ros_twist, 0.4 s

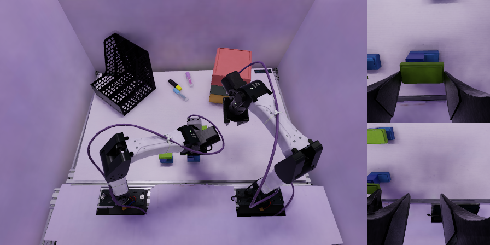R 260 -180 215, 32 0 -95, -1 -100 0, 43. L 186 -15 99, 50 -2 -86, -1 -100 2, 61. Camera -185 8 952, 52 2 -86, 0 -100 -2

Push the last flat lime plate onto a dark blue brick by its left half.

right_twist: {linear: {x: 0.000, y: 0.000, z: 0.000}, angular: {x: 0.00, y: 0.00, z: 0.00}}
right_gripper: {position: 0.043}
left_twist: {linear: {x: -0.008, y: -0.004, z: -0.035}, angular: {x: 0.04, y: 0.02, z: 0.00}}
left_gripper: {position: 0.048}
